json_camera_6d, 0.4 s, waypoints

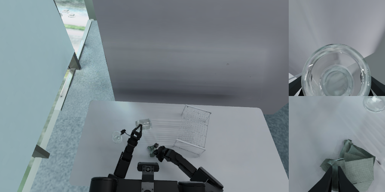R 79 436 1344, -61 13 78, 56 -62 55, 8. L -28 208 1218, 43 -89 16, 8 -14 -99, 74. Camera 1432, 1 -57 -82
{"right": {"position": [0.079, 0.436, 1.344], "rotation": [-0.556, -0.771, -0.310, 0.560, -0.623, 0.547], "gripper": 0.008}, "left": {"position": [-0.028, 0.208, 1.218], "rotation": [-0.899, -0.438, -0.013, 0.080, -0.135, -0.988], "gripper": 0.074}}

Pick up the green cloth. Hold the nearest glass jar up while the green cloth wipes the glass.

{"right": {"position": [0.076, 0.451, 1.358], "rotation": [-0.584, -0.755, -0.296, 0.538, -0.634, 0.556], "gripper": 0.000}, "left": {"position": [-0.028, 0.208, 1.218], "rotation": [-0.899, -0.438, -0.013, 0.080, -0.135, -0.988], "gripper": 0.045}}
